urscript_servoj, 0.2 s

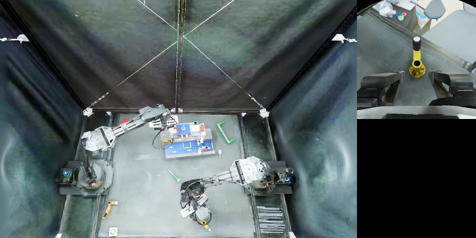R joints 11 27 6 41 81 -130, -207 -122 59, -57 -42 -71, -58 81 -1, 39. L joints 31 21 -18 0 87 110, 245 76 175, 0 1 -100, 17 -99 -1, 48. Camera -204 28 1219, 43 -3 -90, -1 -100 3
servoj([0.1834, 0.4777, 0.0991, 0.7112, 1.4112, -2.2672]) # right
rq_move(93) # right
servoj([0.5443, 0.3710, -0.3203, 0.0031, 1.5238, 1.9274]) # left
rq_move(57) # left

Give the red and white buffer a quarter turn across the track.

rq_move(88) # right
servoj([0.5452, 0.3808, -0.3314, 0.0010, 1.5254, 1.6797]) # left
rq_move(239) # left
